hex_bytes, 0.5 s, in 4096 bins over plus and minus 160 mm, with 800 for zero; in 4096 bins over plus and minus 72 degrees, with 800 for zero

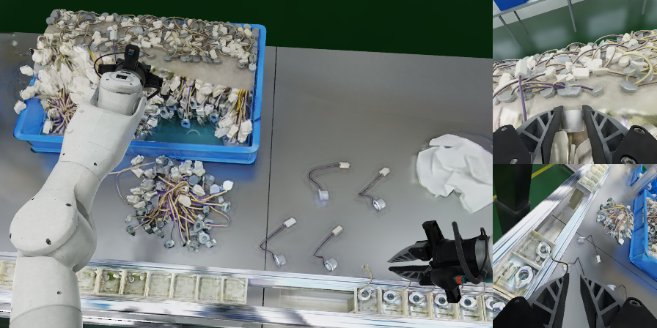R 287 838 179, -68 72 10, -33 -43 84, 12. L -277 902 691, -6 58 81, 96 24 -11, 23. Camera 1041, 0 91 42, 100 0 0

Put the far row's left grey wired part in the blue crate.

800800800800800800D9D7BC81182B7F5814805E05
